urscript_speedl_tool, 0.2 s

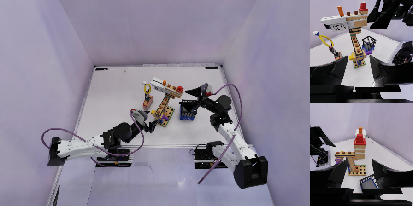R 152 669 433, -88 -9 47, 47 0 88, 81. L -25 701 333, 70 1 71, 71 1 -70, 70. Camera 953, -2 86 51, 100 2 0

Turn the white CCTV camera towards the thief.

speedl(in_tool([-0.015, -0.002, 0.002, -0.01, 0.02, 0.00]), a=5) # right
rq_move(1) # right
speedl(in_tool([0.000, 0.000, 0.000, 0.00, 0.00, 0.00]), a=5) # left
rq_move(36) # left
